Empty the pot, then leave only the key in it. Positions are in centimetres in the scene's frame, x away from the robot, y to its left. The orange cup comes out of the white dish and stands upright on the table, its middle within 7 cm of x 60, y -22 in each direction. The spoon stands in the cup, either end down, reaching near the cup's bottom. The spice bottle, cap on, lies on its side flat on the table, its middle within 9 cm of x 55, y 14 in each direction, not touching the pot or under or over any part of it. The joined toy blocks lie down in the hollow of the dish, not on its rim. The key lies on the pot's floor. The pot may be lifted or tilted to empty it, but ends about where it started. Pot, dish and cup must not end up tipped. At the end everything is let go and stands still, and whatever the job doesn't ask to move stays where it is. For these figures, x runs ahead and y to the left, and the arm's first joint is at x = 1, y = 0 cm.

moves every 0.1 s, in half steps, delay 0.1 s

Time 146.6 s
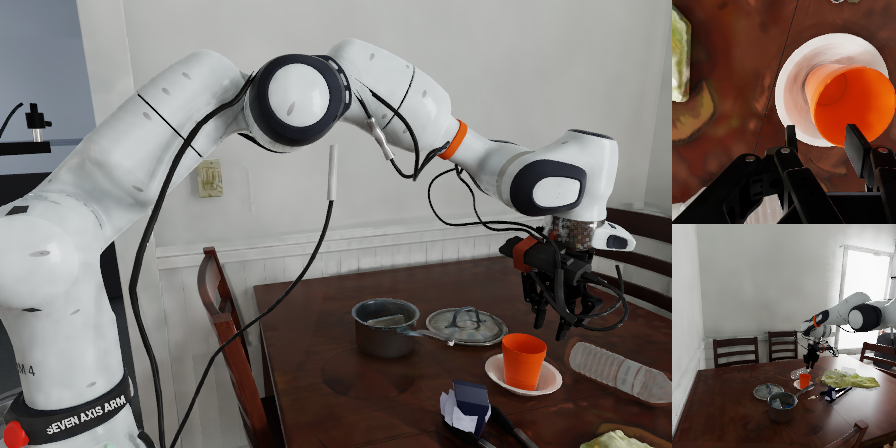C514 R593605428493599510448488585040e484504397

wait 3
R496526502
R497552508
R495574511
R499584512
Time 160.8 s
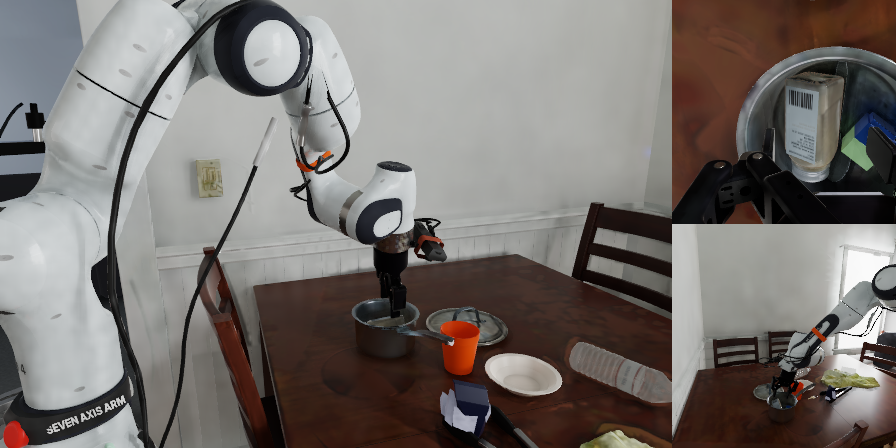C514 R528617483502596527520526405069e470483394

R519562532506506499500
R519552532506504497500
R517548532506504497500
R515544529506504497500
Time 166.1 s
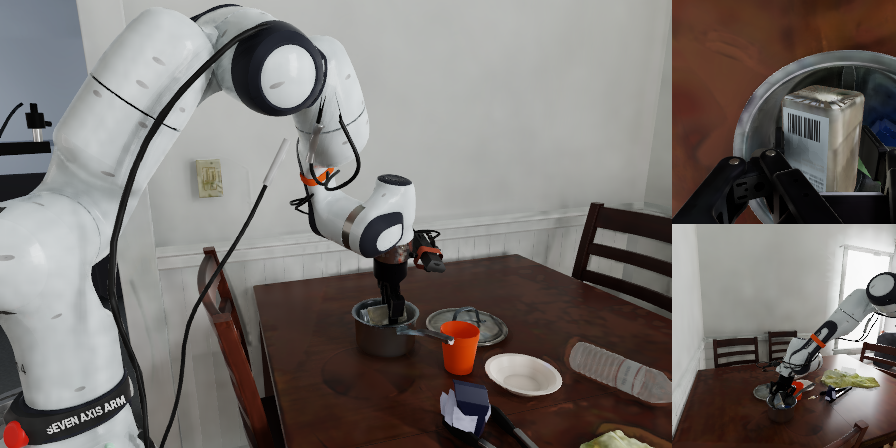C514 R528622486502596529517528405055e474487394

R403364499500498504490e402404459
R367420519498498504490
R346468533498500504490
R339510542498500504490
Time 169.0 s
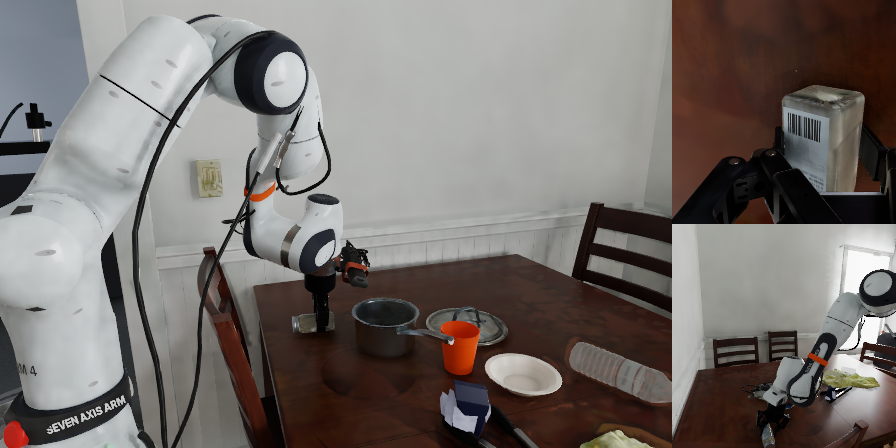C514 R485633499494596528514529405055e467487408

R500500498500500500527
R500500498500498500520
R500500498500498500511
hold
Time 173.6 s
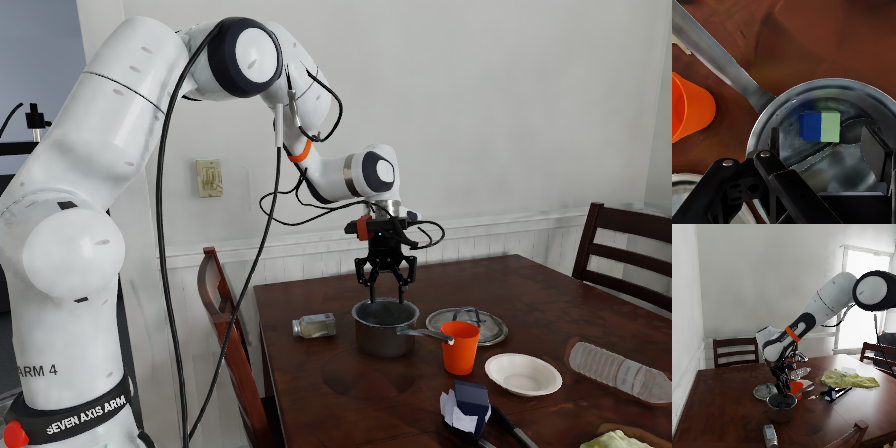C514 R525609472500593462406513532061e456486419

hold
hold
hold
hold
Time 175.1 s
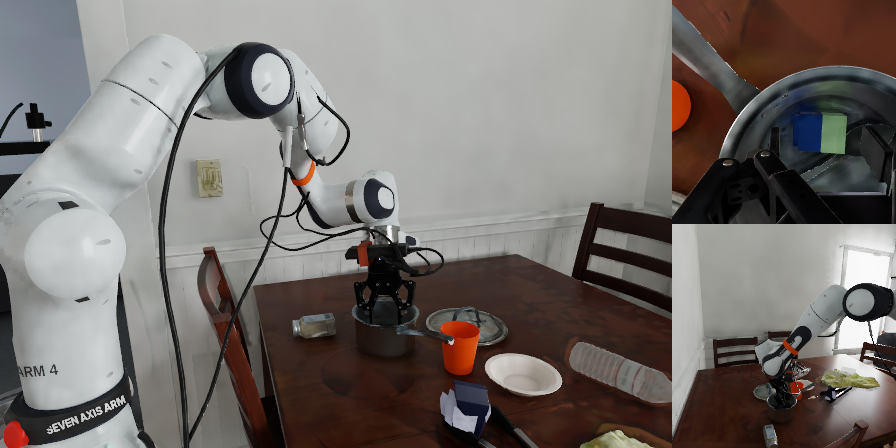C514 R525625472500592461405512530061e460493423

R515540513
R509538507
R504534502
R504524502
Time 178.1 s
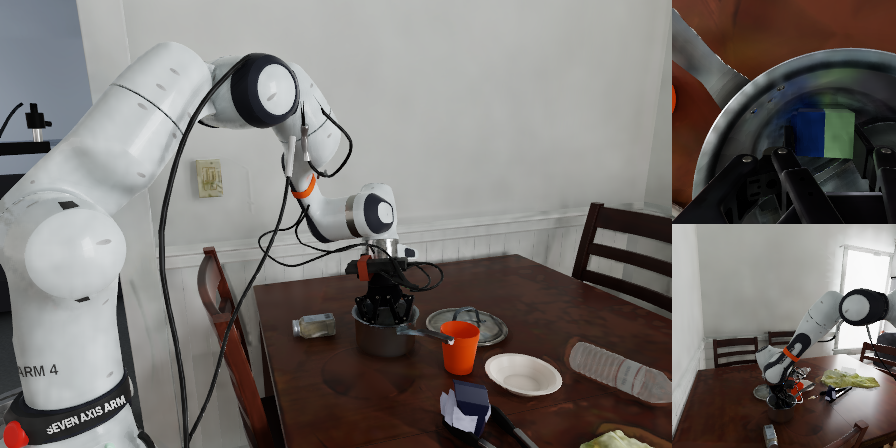C514 R525632473502593463405513529043e461496424

R500500500500500500460
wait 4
R500474500
R500448500
R500420498
R497398494
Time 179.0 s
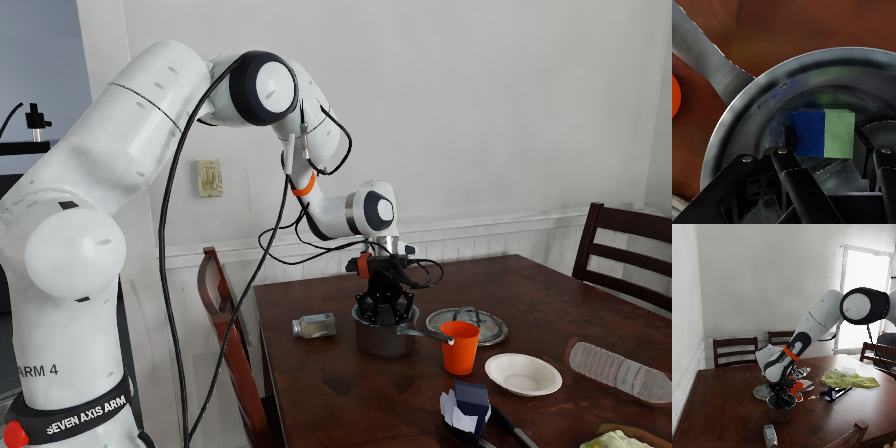C514 R526629474503593464405514529043e460495424

R499372490500484504490
R501354486503468508490
R521364470505450510490
R542382454507438511490
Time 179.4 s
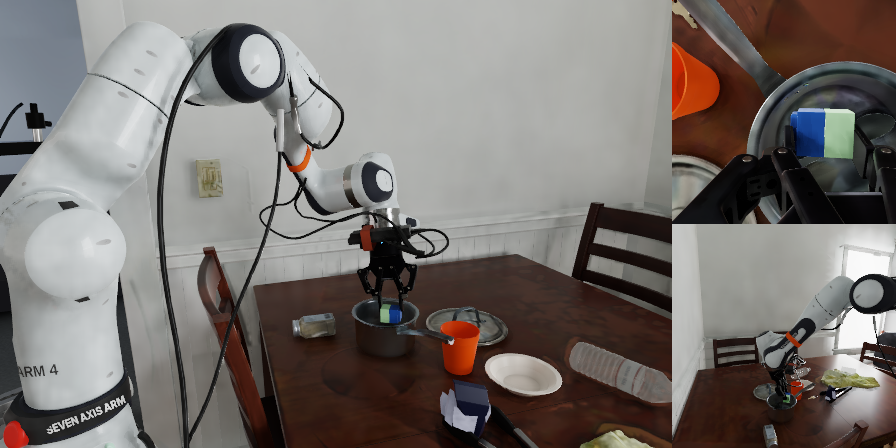C514 R528612474507594465404515522043e457486419

R576428430505432510490
R605468420507428509490
R626504415507426507490
R637524416507426505490
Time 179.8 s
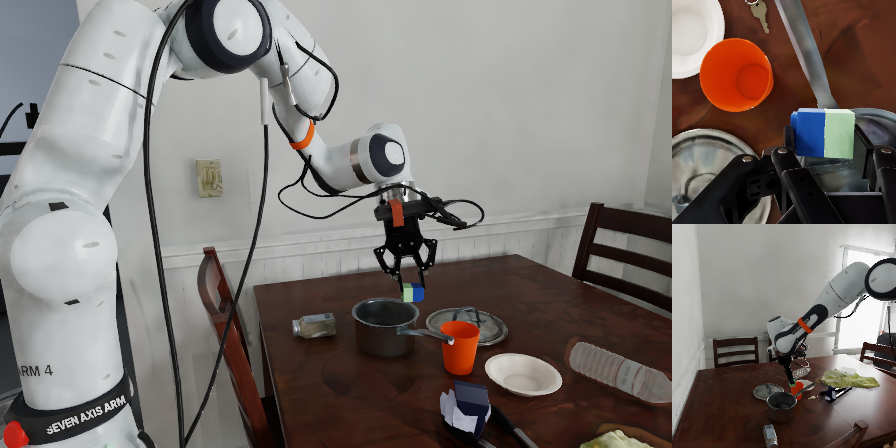C514 R541598464514595471401512491043e455478409

R641532420504428504490
R644534426502428502490
R646540432502426500490
R651544437500426498490
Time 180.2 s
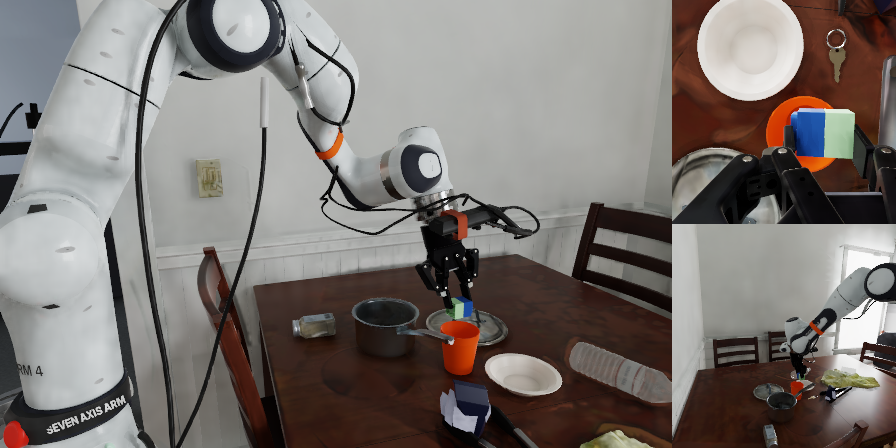C514 R561601449522595478410512458043e462480402

R640566450500424496490
R629588461497424494490
R599620480497432492490
R574642497497438492490
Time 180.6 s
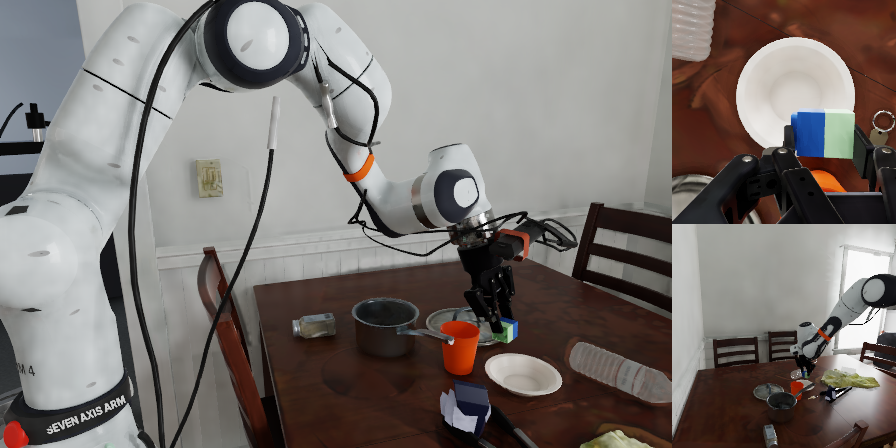C514 R579609437532594486431512428043e471485397

R549630511500458496490
R536606517500474498490
R534572515500486498490
R535548513500492496490
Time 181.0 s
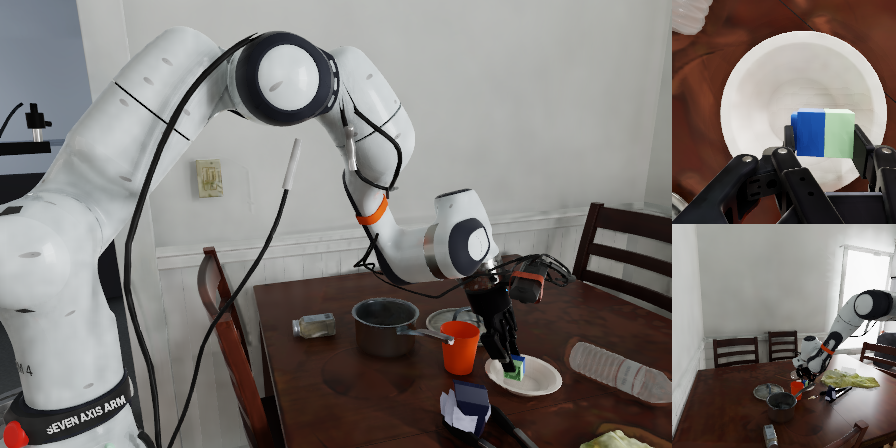C514 R582625436535593492446512416043e479495396

R533528511500494496490
R531516509
R527512507
R527510505
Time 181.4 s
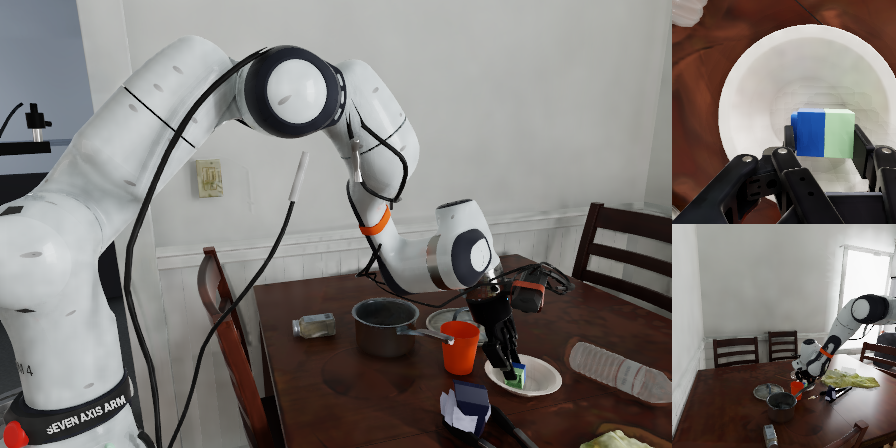C514 R583630437535593492448512415043e481499397

R525510506
R525510506
R520510504
R515510505
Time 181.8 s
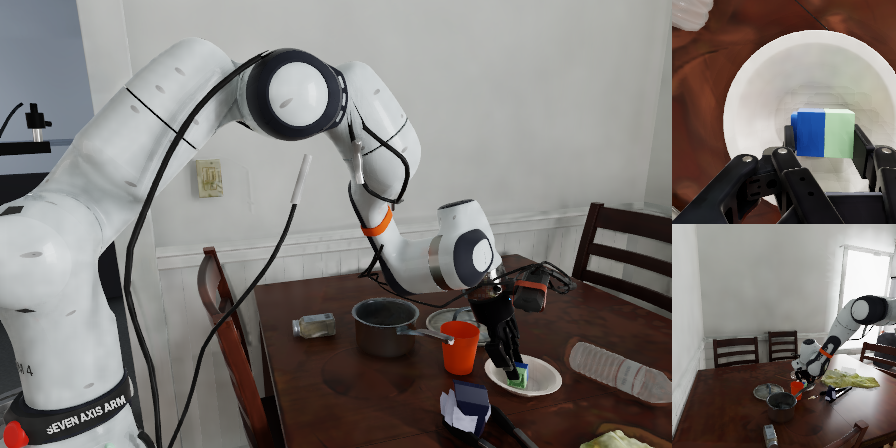C514 R585630438536593492449513415043e482500397

R508506503
R504502502
hold
R498496500
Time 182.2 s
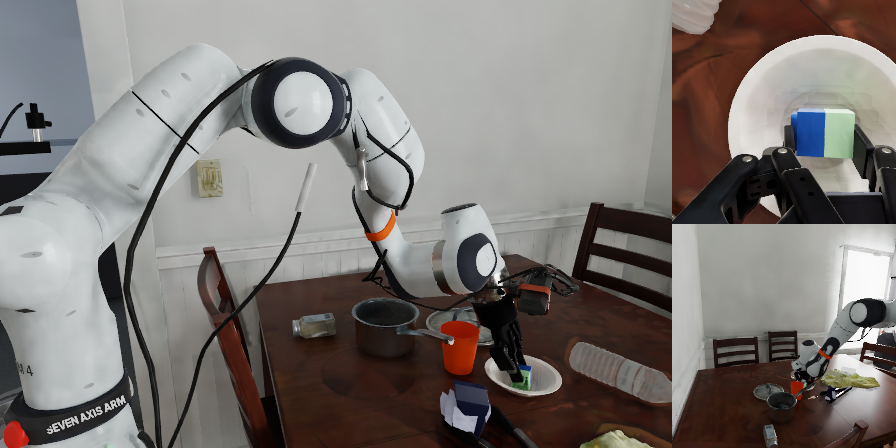C514 R587632438536593493450513414043e483502398

R496496498
R496498498
R496498498
R496498498
R496498498
R496498498
R496498498
R496498498
R496498498
R496498498
R496498498
R496498498
R496498498
R496498498500502500517
R496498498500502500517
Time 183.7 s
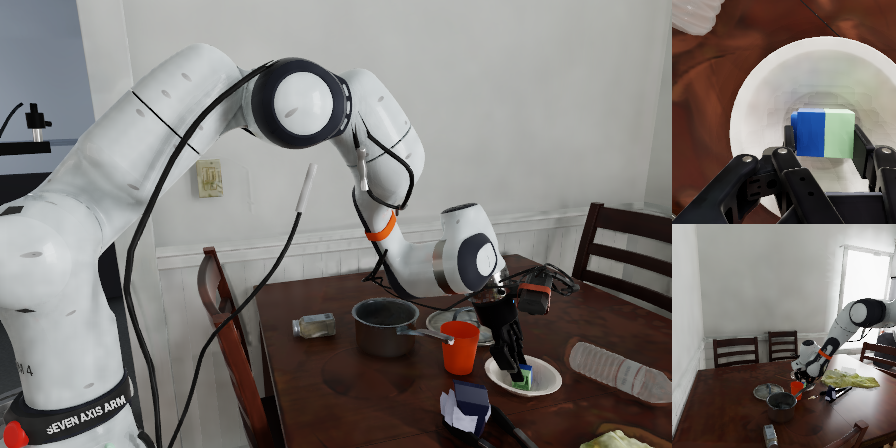C514 R587632438537593493450513414043e483502398

R496498498500502500517
R498498498500502500511
hold
hold
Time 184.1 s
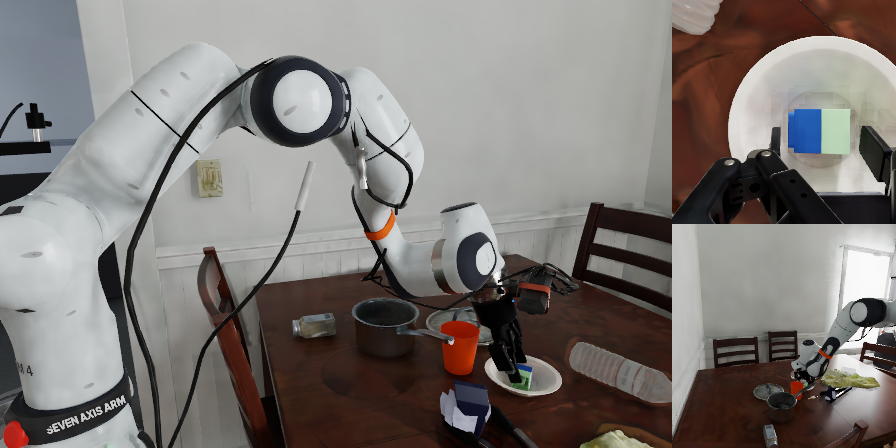C514 R586631438537593493450513414060e483501398

hold
hold
hold
hold
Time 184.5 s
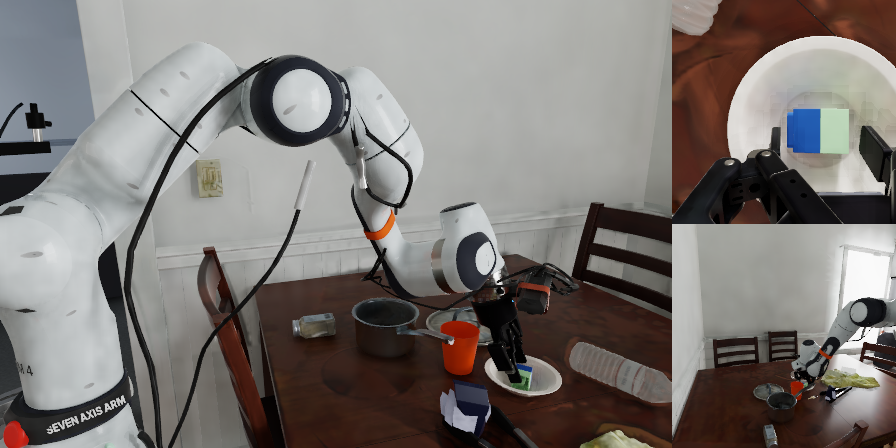C514 R586631438537593492450513415060e482501398

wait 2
R500466502
R500432502
R485386511497484508468
R466354517490468517468
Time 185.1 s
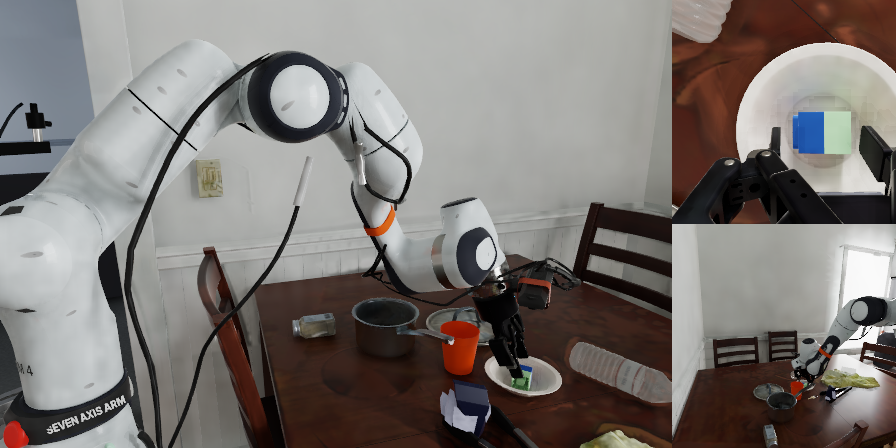C514 R587627438537592493449514415059e481499397

R424360544486454525471
R391380561485446528480
R363424580487446527490
R348460589488448525500
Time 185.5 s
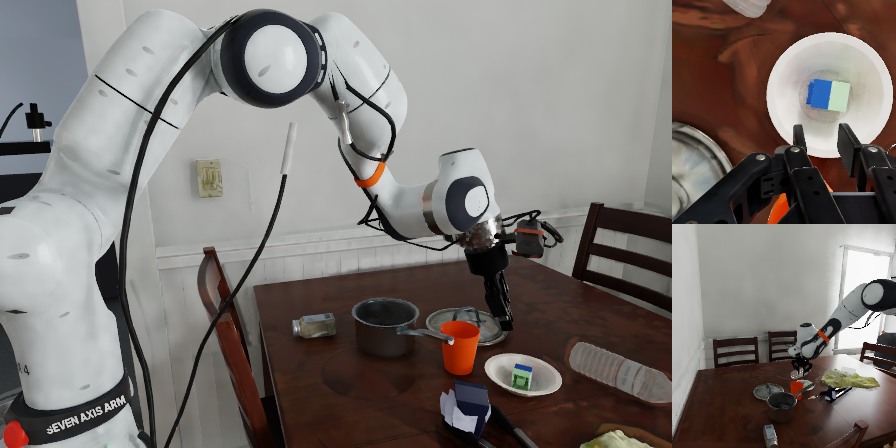C514 R579607446530595495465506406028e474488394

R344480591490450525500
R348486589490450523500
R354482589492450523500
R356478590492450521500
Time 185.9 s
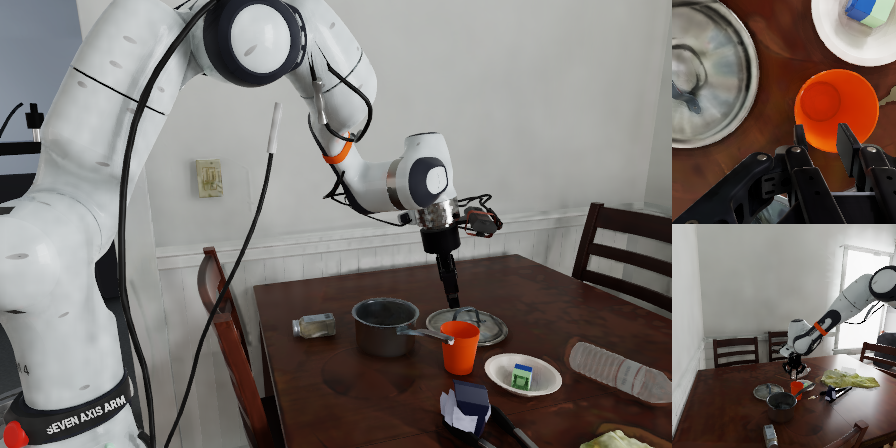C514 R556604462520598497488499401028e468481395

R362482590494450521500
R366488587494448521500
R403514562496456518500
R441538538497466514500
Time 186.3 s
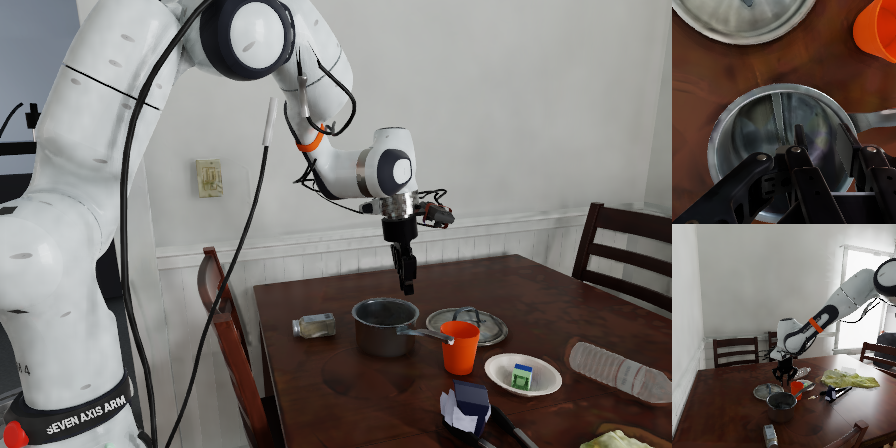C514 R537603476512599498509496400028e464479397

R477536514499478510500
R499526506501486508500
R509514507502490504500
R513502509502492502500
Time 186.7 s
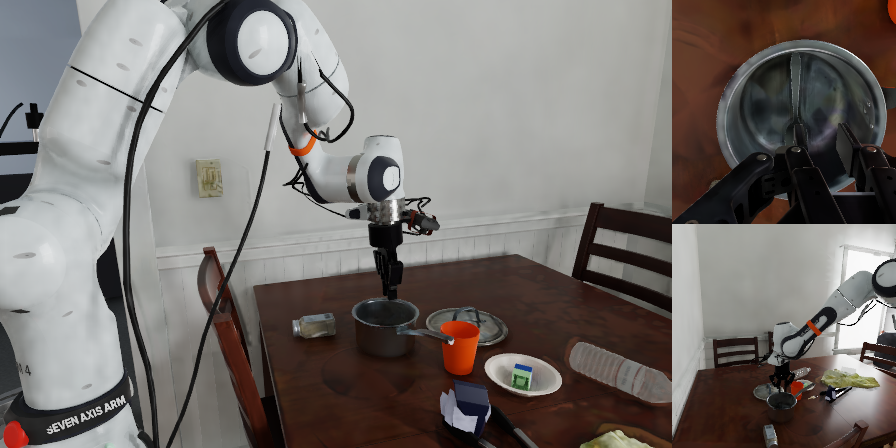C514 R528608479506600496521495402028e464480399

R515498509504494502500
R515496509504494502500
R515496511
R511498511
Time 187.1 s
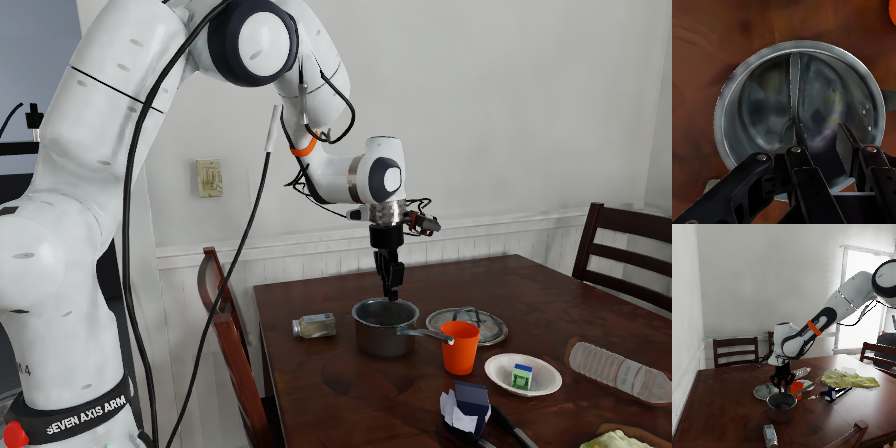C514 R528608479506600497523495403028e465480399

R507502511
R501504508
R498504504
hold
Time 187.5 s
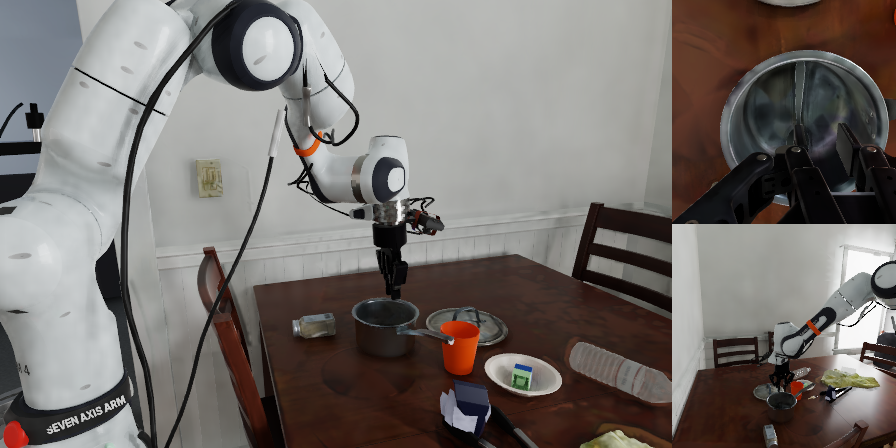C514 R530608480506600499524497403028e466481398

hold
R500498496
R500496496
R500498496
R500498496
R500498496
R500498496
R500498496
R500498496
R500498496
R500498496
R500498496
R500498496
R506520503500500498500
R511544509502500498500
R515568513504500498500
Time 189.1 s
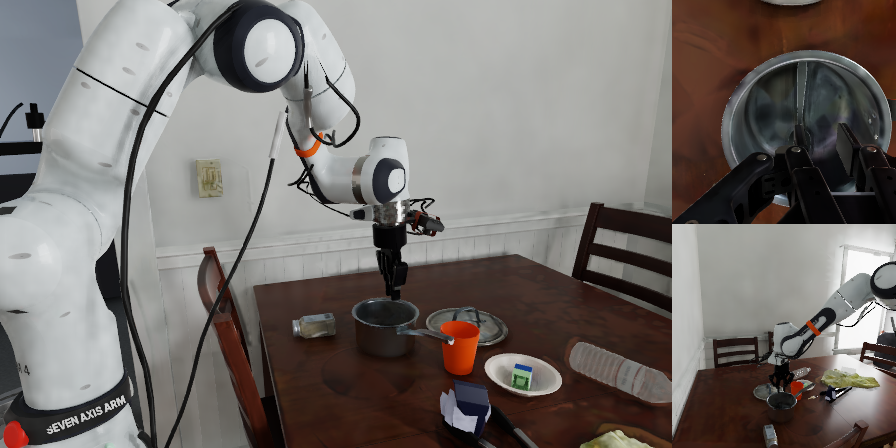C514 R530608481505600498525497403028e467482399

R518588518508502497500
R516598523508502497500
R514600525506502497500
R512584525506502495500
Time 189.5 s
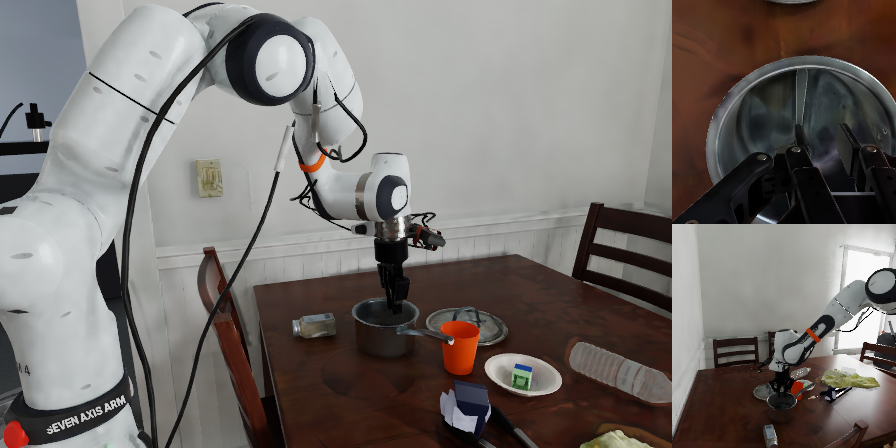C514 R530618480505600499526498403028e470486400

R512568525506504495500
R512556523506504495500
R512548521504504496500
R512548519504502496500
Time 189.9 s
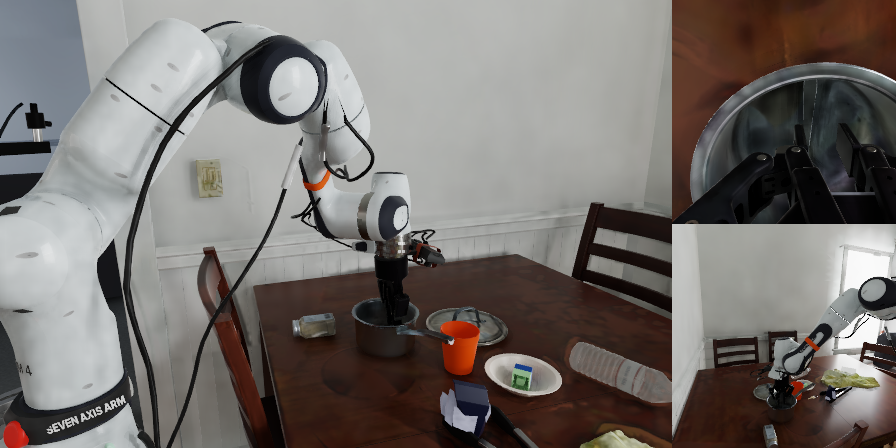C514 R530627480505600500525498403028e474491402

R512548519504502496500
R503544514504502496500
R495540511504502496500
R497530510504502496500
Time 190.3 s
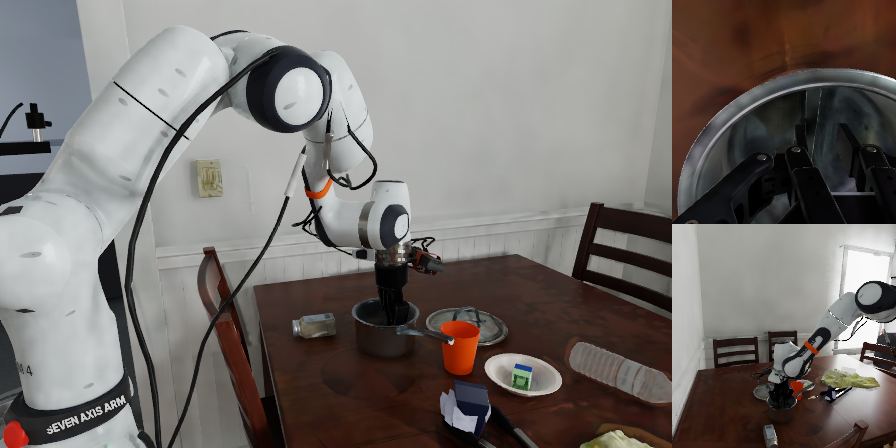C514 R530631480505600499526498403028e475493403

R499522510504502496500
R501518510506504495500
R501516510506504495500
R501516510504502496500
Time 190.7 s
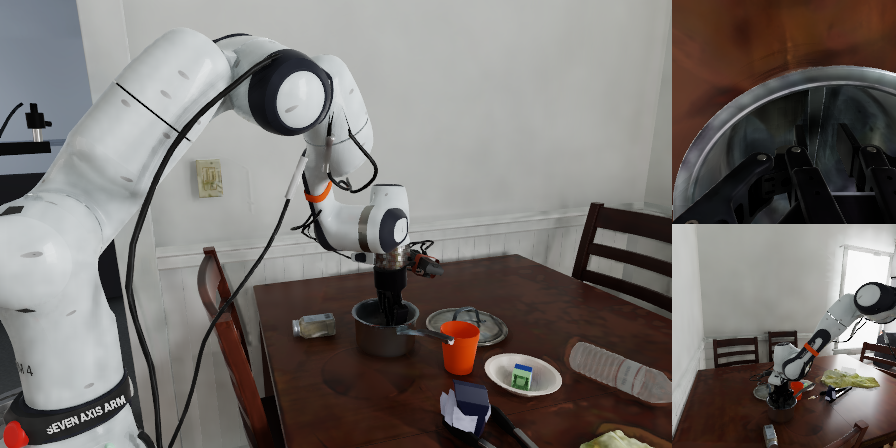C514 R530633481506600500525498403028e475494404

R497514506
R496510504502500500472
R498504502502502500472
R502500500500502500474
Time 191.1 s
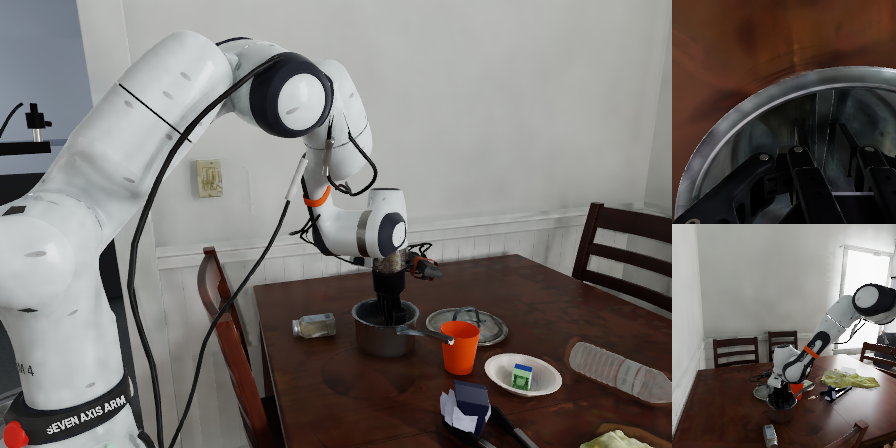C514 R530635482507600501525499403021e475495405

R502498498500500500484
R502498500500500500493
R502498500500500500493
R502498500500500500493
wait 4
R495474494
R489448489
R489422487
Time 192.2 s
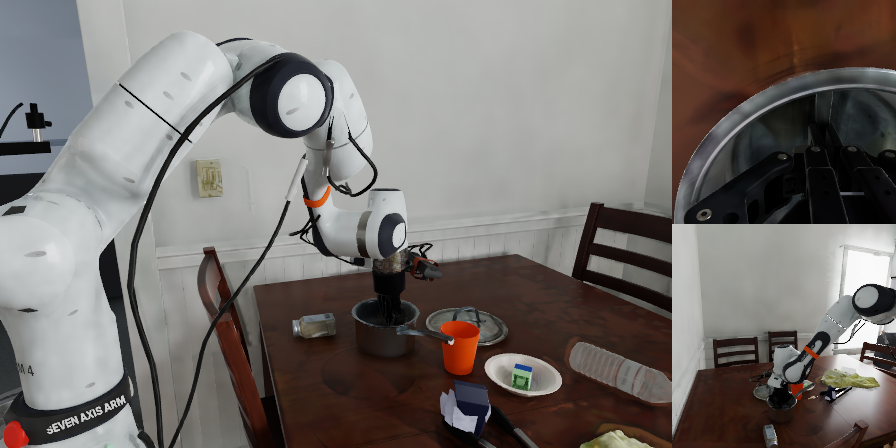C514 R530635482507600501524499403007e476495405

R487402487
R488382483494506501493
R488370477490510501493
R491382473480526496493
